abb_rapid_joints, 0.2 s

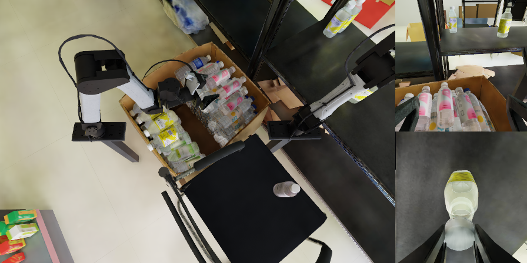R joints -63 101 99 -89 1 -115, 140 -679 187, -2 1 -100, 79 -62 -2, 31. L joints -75 114 37 68 -10 -2, 151 -55 95, 42 -89 -15, -90 -43 1, 95. Camera -291 2 829, 33 -1 -94, -1 -100 0
T_ROB_R: MoveAbsJ [-63.3,100.6,98.7,-88.9,0.5,-114.9], vmax, fine, tool0;
T_ROB_R: g_MoveTo 30.8;
T_ROB_L: MoveAbsJ [-75.2,114.2,37.1,68.4,-10.4,-2.0], vmax, fine, tool0;
T_ROB_L: g_MoveTo 94.9;

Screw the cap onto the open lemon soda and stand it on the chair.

T_ROB_R: MoveAbsJ [-62.3,100.7,97.8,-88.1,0.5,-113.4], vmax, fine, tool0;
T_ROB_R: g_MoveTo 26.5;
T_ROB_L: g_MoveTo 96.1;
